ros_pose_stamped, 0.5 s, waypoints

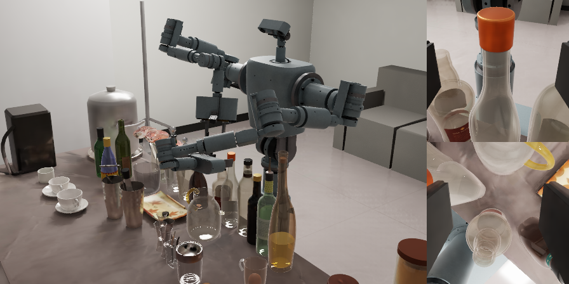R 378 70 333, 20 19 -96, 67 -74 -1, 52. L 407 160 297, -91 -33 -26, -34 94 0, 70. Camera 1333 1480 958, -52 -78 -34, -83 56 0
right_pose: {position: {x: 0.3784, y: 0.0700, z: 0.3328}, orientation: {x: -0.923, y: -0.357, z: -0.131, w: 0.054}}
right_gripper: {position: 0.0524}
left_pose: {position: {x: 0.4071, y: 0.1602, z: 0.2967}, orientation: {x: 0.139, y: -0.783, z: 0.105, w: 0.598}}
left_gripper: {position: 0.0697}

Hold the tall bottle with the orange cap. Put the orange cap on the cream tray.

right_pose: {position: {x: 0.3338, y: 0.1250, z: 0.3547}, orientation: {x: -0.909, y: -0.391, z: -0.132, w: 0.060}}
right_gripper: {position: 0.0520}
left_pose: {position: {x: 0.4075, y: 0.1580, z: 0.2983}, orientation: {x: 0.139, y: -0.782, z: 0.104, w: 0.598}}
left_gripper: {position: 0.0693}
